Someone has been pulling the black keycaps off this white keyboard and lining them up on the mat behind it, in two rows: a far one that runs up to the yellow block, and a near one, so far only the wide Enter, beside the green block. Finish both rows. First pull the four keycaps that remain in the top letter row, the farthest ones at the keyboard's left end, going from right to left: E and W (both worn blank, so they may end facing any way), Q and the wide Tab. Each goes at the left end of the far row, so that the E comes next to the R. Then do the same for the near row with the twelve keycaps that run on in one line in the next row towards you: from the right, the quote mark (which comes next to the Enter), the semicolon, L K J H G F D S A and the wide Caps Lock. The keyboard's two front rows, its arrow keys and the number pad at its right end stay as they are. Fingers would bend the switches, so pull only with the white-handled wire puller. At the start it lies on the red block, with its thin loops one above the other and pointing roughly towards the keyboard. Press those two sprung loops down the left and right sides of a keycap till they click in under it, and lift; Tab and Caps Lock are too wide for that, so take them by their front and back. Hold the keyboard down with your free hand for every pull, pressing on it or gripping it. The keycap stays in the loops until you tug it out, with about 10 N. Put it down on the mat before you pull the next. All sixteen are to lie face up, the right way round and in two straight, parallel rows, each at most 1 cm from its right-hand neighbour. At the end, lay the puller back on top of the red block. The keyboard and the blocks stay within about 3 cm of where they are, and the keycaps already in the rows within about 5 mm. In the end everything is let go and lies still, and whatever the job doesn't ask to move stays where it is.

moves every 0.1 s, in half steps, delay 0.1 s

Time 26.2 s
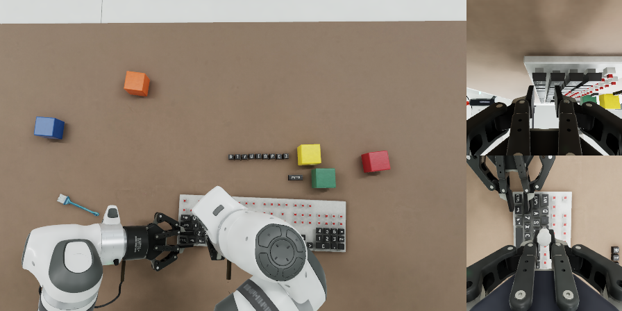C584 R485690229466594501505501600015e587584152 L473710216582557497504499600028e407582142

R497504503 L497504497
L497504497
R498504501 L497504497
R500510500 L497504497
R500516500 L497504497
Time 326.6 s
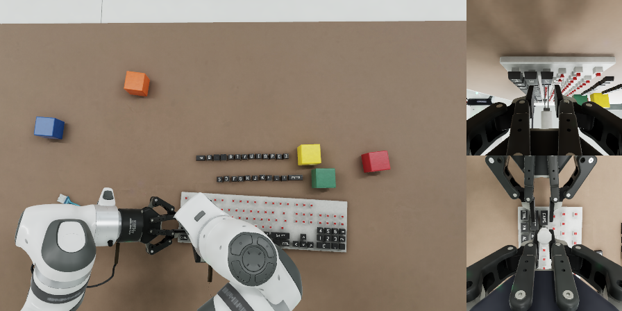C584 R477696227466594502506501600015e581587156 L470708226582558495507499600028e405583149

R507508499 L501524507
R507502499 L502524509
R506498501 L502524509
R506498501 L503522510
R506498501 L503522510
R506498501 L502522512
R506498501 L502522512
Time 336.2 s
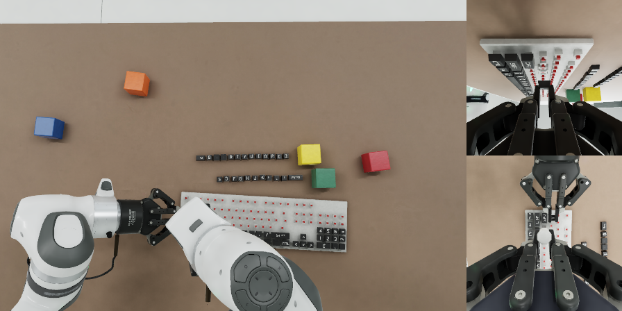C584 R478674226466594503506499600015e587583148 L471702234581558497505497600012e405584150

R495508507 L536510579494496499490
R496506508 L546522579493494501490
R496502508 L552528574493494501490
R494500508500514503490 L565538563493492501490
R492502506500528503490 L572548557493492501490
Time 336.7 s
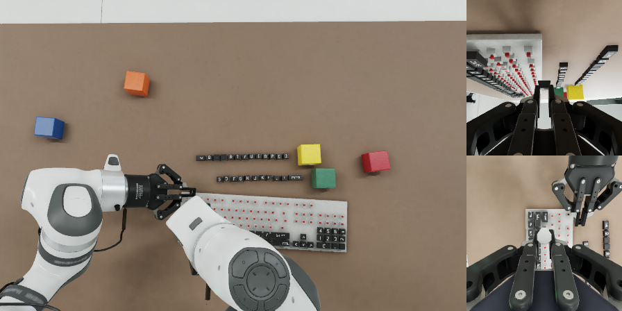C584 R478675226466594502508501600015e587584149 L477705248582557498505497600012e406588162

R493502504501530502490 L567542544493492501490
R491506502503536500490 L558542533493490501490
R492512499503542500490 L547540523494488499490
R492516499504548502490 L534524513494488499490
R490520498504550502490 L526512507496490498490
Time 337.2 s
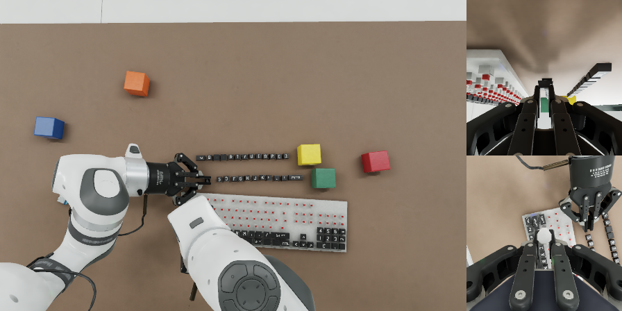C584 R476675227468594510534502594015e586584149 L485714254582558498503499600012e408593172

R488522494504550502490 L519500505499492498490
R487524493504550502490 L515494503500492500490
R484524493504552502490 L514500501500494500490
R484526493504552502490 L514506501500494500490
R482528494504550505490 L512506498
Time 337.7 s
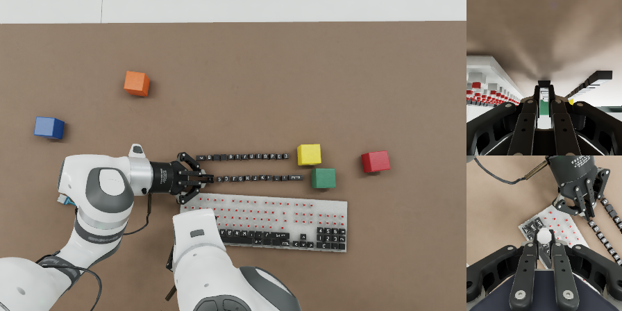C584 R475679228474595520562500578015e584584149 L486714254582557499501499600012e409594174

R479526494504550505490 L510506500
R479526496504550505490 L509504498
R479524496503550503490 L507504499
R480522498501550502490 L507502499
R484520500501548502490 L507502499
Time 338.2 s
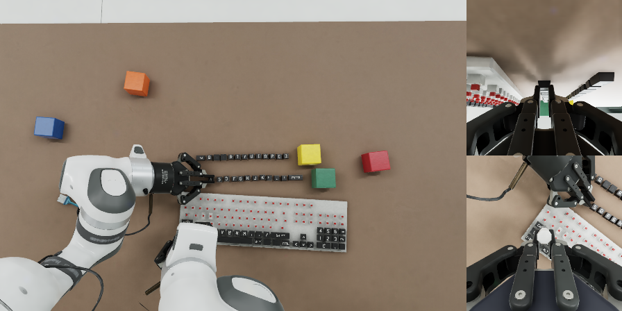C584 R472685226483594529587500549015e581586152 L486715255582557500500500600012e409594174

R487512503503534500490 L507502499
R490512503503534500490 L506502498
R494512502503540500490
R494512502503546500490
R492512499502548499490 L496502498
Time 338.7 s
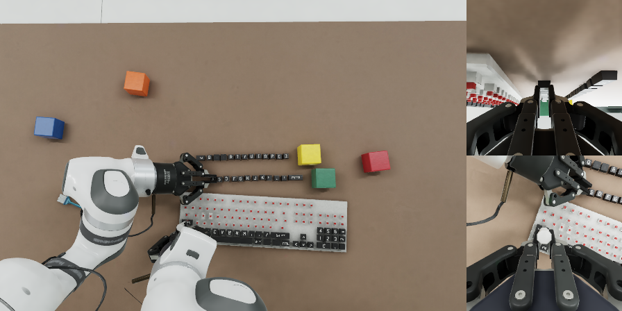C584 R472688227492594533598501522015e576588154 L488715255582557501499499600012e410594174

R492510499502550499490 L496502498
R491508502503550500490 L496502498
R491504505504534499490 L496502498
R493500504504518499490 L496502498
R494498502504506499490 L496502498
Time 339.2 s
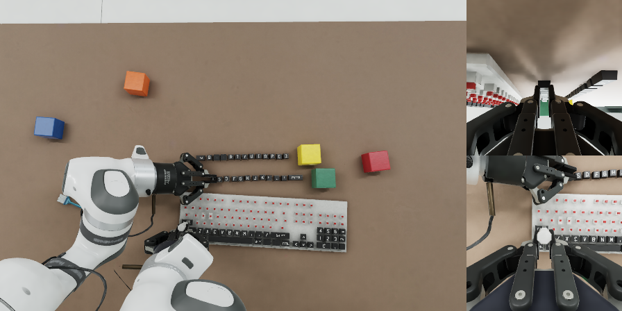C584 R471690226501594533600501495015e573590155 L488715255582557501499499600012e410594174

R497496503 L496502498
R498496501 L496502498
R497496500 L496502498
R497498497 L497502497
R497498497 L497502497
